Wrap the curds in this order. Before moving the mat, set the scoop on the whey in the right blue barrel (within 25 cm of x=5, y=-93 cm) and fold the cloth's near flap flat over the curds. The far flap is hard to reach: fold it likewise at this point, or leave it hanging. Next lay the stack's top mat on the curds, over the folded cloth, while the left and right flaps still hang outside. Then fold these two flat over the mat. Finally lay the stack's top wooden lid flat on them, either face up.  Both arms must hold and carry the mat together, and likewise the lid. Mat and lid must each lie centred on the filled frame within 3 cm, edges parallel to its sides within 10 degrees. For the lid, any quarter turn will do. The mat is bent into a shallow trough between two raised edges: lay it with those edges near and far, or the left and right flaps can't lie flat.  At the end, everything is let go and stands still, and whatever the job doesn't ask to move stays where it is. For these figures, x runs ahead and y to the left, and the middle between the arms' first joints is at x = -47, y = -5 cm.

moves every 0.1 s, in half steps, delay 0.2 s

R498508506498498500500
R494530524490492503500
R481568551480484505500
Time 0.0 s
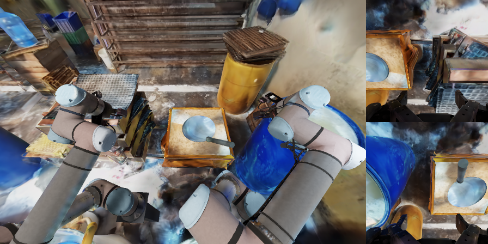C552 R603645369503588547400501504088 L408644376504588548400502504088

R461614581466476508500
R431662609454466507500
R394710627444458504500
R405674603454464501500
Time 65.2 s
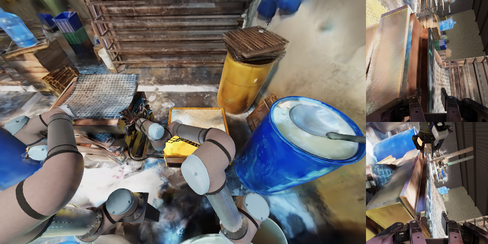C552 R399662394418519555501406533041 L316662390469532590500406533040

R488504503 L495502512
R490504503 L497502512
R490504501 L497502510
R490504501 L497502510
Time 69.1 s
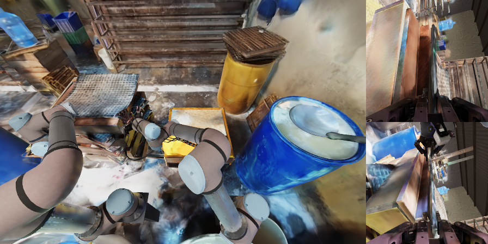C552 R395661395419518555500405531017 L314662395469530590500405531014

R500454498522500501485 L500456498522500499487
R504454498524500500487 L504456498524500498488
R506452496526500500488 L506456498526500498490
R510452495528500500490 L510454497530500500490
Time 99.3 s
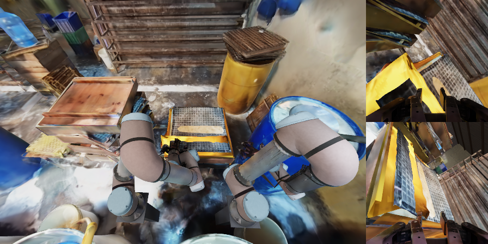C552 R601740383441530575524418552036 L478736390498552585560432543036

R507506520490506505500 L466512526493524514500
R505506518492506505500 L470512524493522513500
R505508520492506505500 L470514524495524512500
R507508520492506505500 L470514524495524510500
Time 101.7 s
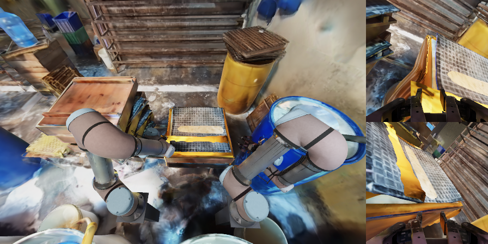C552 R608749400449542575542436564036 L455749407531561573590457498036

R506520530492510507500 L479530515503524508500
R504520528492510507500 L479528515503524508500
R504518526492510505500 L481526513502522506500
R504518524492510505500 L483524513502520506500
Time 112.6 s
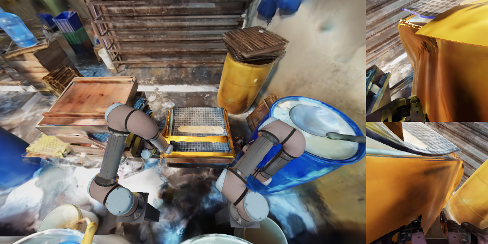C552 R615784423476550583574454549036 L442787426521558578578539450036

R518460501497508480500 L484456503509506546500
R516458499496506476500 L486454503507506546500
R514458499496504476500 L488456503507506544500
R514456499496500470500 L488454501507508546500
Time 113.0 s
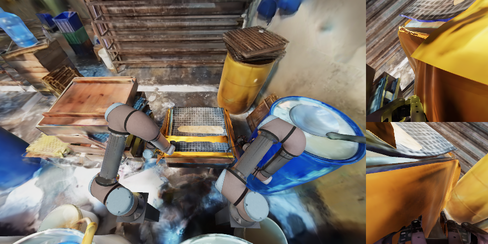C552 R617780423484553583573450546036 L440782427512558581568555451036

R514454499496498468500 L490452503505510546500
R512458499496498468500 L490454503505510544500
R510458499494496464500 L492454503503512546500
R508456499493494460500 L494452502503512546500
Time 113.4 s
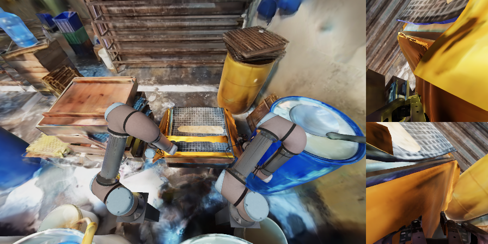C552 R619775423491556582567442547036 L439777427504557582555567450036

R508460501493494460500 L496456502501512542500
R506458502493490456500 L496454500501512544500
R506456502495490452500 L498452500499514546500
R504462502495490458500 L498458500501512540500
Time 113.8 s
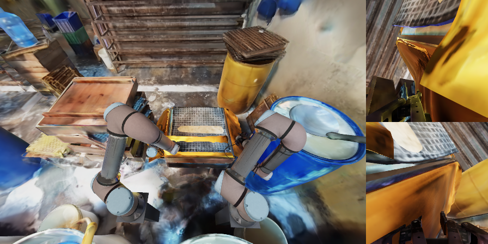C552 R620770423498559581556434550036 L438772427497557582538577448036

R502458500495488452500 L500456502499514542500
R502456500497486448500 L500454502499516544500
R502462500497488458500 L502464502498514536500
R500460500497484454500 L504462502499516538500
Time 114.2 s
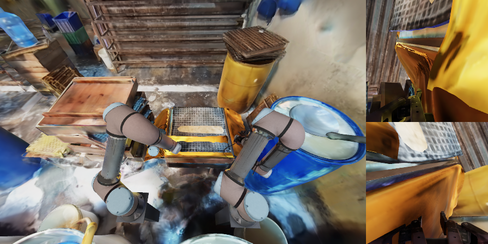C552 R620766423506560579541426553036 L437767427491556582521582446036

R500458500497482452500 L504460502497518542500
R498454500496478446500 L506456502497522546500
R496450500496474442500 L508452501495524550500
R492448503494472440500 L510450501495526550500
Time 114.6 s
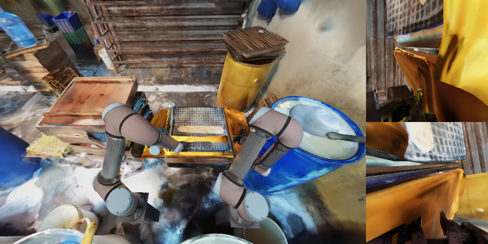C552 R620761423513560579522421556036 L437763427487555582503583444036

R490448503494470438500 L514450501495528552500
R488448503492468438500 L516450501493530553500
R486450503490466441500 L518450501493530553500
R482450501490464441500 L520450501493532553500
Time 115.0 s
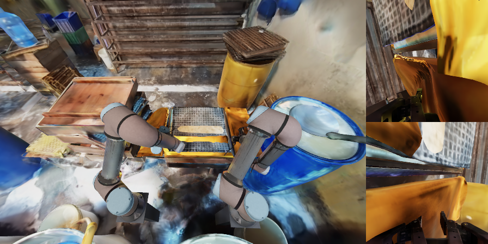C552 R620756423518558580496420559036 L438757427485554582480580443036

R480452501488462443500 L524450498493532553500
R482464501489470457500 L518462499495526540500
R480464499489470459500 L522464499495526540500
R478466499489468459500 L524464498495526540500
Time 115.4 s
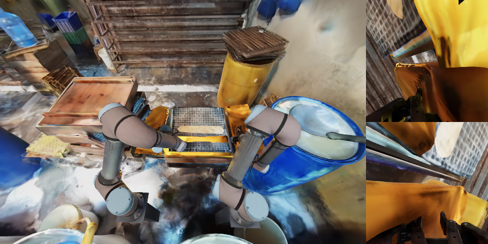C552 R618750423520556580468427560036 L440752427484554583455571445036

R482472499492474466500 L520470499496522532500
R478470497492470464500 L524470498496524534500
R474470498490468463500 L526468498495526538500
R478474497492472468500 L522474499496522532500
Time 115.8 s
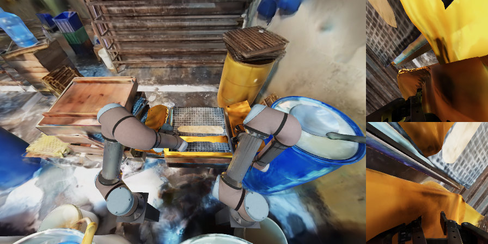C552 R615746423520556580449436558036 L443748427484553583439561449036

R472474498490470467500 L526474498496526534500
R468474498490466465500 L528474498494528536500
R472478498492472470500 L524478498496524532500
R468478498492468468500 L530478498496528536500
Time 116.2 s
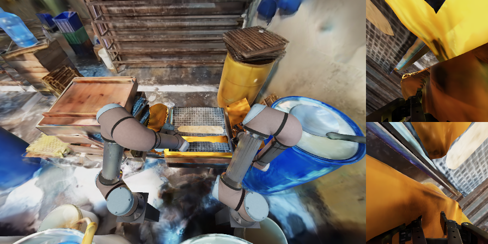C552 R613743423518557580434447553036 L445746427484553584426550455036

R466478496492464466500 L532478498495530538500
R470482496494470470500 L528480498496526532500
R466482496494464468500 L532482498496528536500
R462482495494462466500 L536482498495530538500
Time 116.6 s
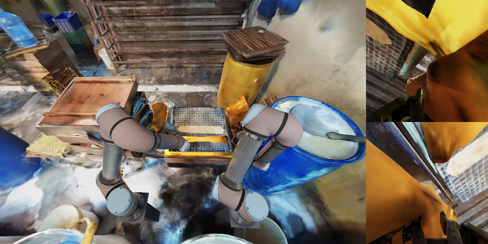C552 R609741423515558580421458545036 L448743426486552584415537463036

R468486496494468472500 L532486498496526532500
R466488494494464468500 L534486496496528536500
R462488495494460466500 L538488496495532538500
R458492495493456460500 L544490495495536544500
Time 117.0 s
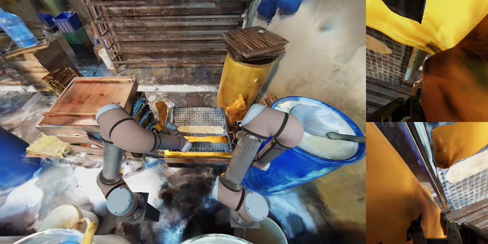C552 R605739423511558581411470534036 L452742426488552584406523473036

R454492495493452458500 L548492497493538549500
R462494497496462466500 L540494497495532538500
R462498499496462466500 L540498497495532538500
R460500501498462464500 L542502497495532540500
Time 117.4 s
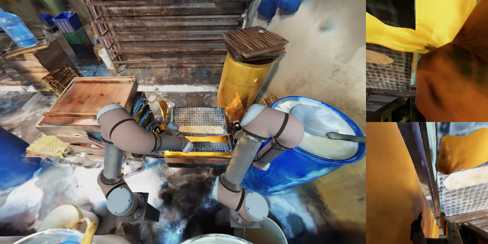C552 R600738422506559581403485518036 L456741426491552585401505486036

R466502500498470470500 L534502498494526532500
R464504500498468466500 L538506498494528536500
R460506501498466464500 L540508497495528538500
R468506500498472470500 L534506498494524532500
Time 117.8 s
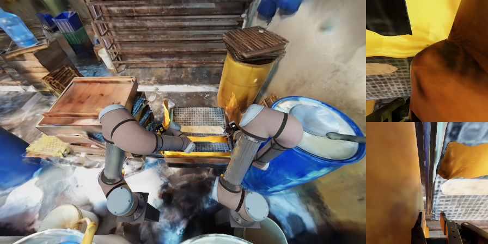C552 R596738422502559581400500503036 L461741425493553585401489499036

R464510502498468466500 L536510498494526536500
R462512502500466464500 L538510499495526538500
R468512502500472468500 L534510500494522532500
R466514504500470466500 L536512500494524534500
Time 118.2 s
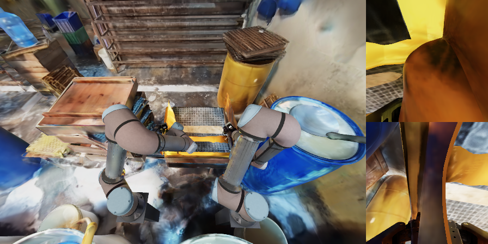C552 R592739422500560580401513490036 L465741425494554584404474510036

R464514504501468462500 L538514499494524536500
R468512504502472468500 L532512498494522532500
R466514504502470464500 L534514498494522534500
R464516504501468462500 L536516498494522536500
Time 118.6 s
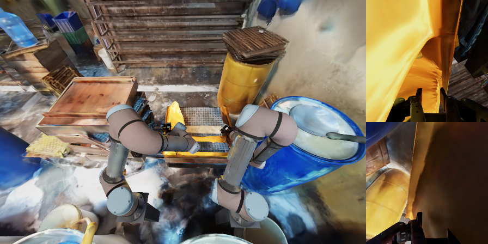C552 R588741423498560580406527478036 L469743425495556583410461520036

R470516504502472466500 L532514500496518532500
R466518502502470464500 L534516500494520534500
R466520502501468462500 L536516500494520536500
R470516502502472468500 L532514498494518532500
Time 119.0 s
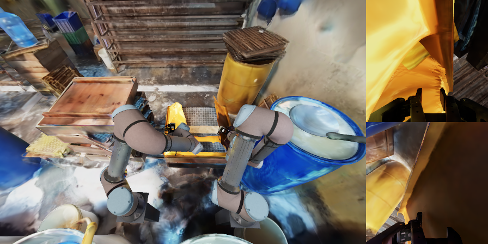C552 R583743423497560580415541467036 L473745425494557582419449529036

R468518502502470464500 L534516498494518534500
R466520502499468462500 L536518498494518536500
R470516502500472466500 L530516498494516530500
R468520500500470464500 L534518498494516532500
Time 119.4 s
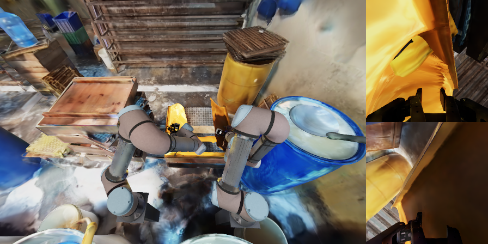C552 R580745423496559580427553457036 L477747425492558581429439536036

R466520500499468462500 L536520498494518534500
R470518500498472468500 L530516498494516530500
R468520500498470464500 L534518496494516534500
R466522500498470462500 L534520496494516536500
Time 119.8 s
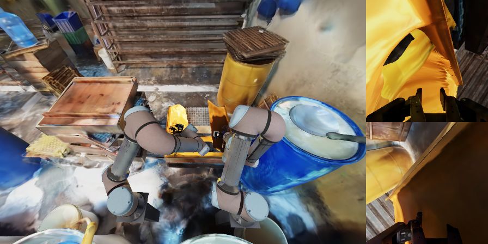C552 R576747424495560580441563449036 L481749425490559580441431543036

R470520498496474466500 L530518496494514530500
R468522498496470464500 L534518496494516532500
R466524498496468462500 L536520496494516534500
R470520498496472468500 L530516498494514530500
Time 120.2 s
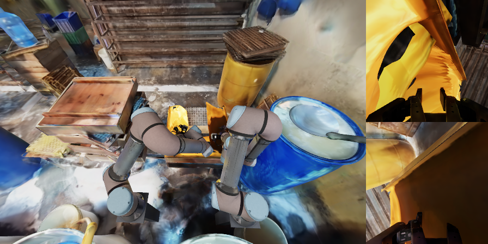C552 R572750424495562578458570442036 L485751424487559579454425548036

R479512487496480476500 L523510486495510522500
R486506475497488484500 L514504475497506514500
R492500464497494492500 L508498463499504508500
R495494456 L503494458
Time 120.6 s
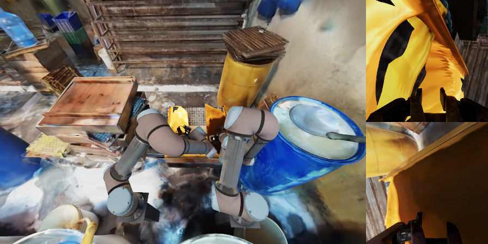C552 R568752423494564577474573437036 L488754424484559579466422552036

R497490454 L499492454
R499488458 L499488456
R501480462 L499480462
R500472468 L500472466
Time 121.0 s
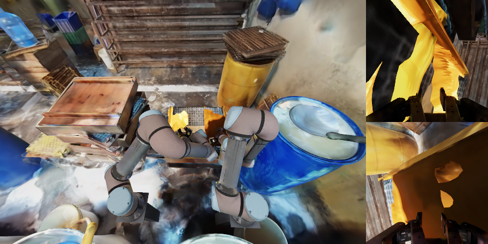C552 R567752418494565576477573436036 L489753419483559579469421553036

R500464472 L500464470
R500458474 L500458474
R500456476 L500454474
R500454476 L500454476
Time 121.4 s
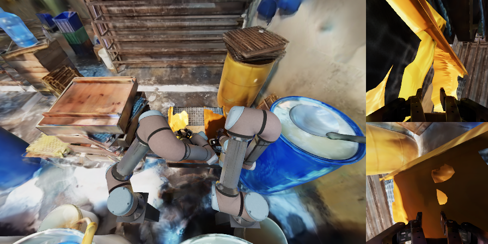C552 R567749414494565576477573436036 L489751415483560579469421553036

R500454476 L500452476
R500456476 L501456478
R501468482 L501466482
R501478488 L499476488
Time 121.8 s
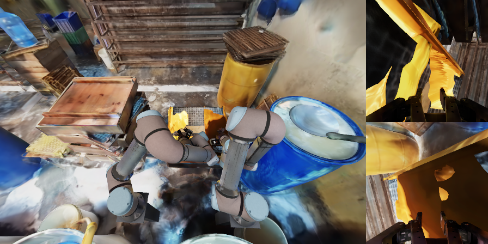C552 R567744412494565576477573436036 L488746412483560579469421553036

R501488492 L499484492
R502494496 L500490496
R502496498 L500494498
L500496498
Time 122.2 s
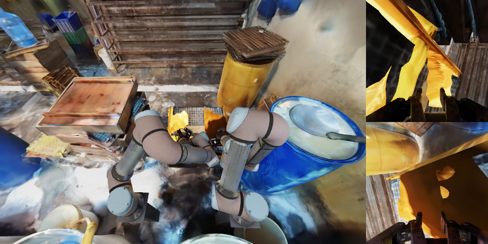C552 R567741410494565576477573436036 L488743411483560579469421553036

hold
hold
hold
hold
